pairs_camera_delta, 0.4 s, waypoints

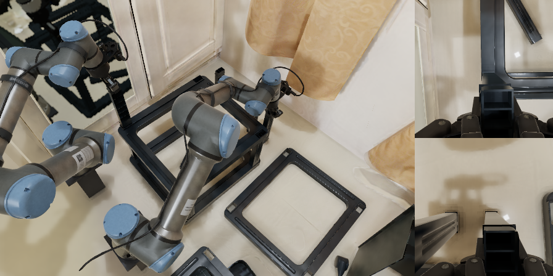R 300 -113 1577, 15 42 89, 65 63 -41, 27. L -361 -192 1267, 15 42 89, 65 63 -41, 27. Camera 1494, 0 -55 -84

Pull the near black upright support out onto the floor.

R: position x=+0 y=+0 z=+0 grip=-27 | L: position x=+56 y=-121 z=-23 rotation rx=-0.1 ry=-0.1 rz=+0.0 grip=-27
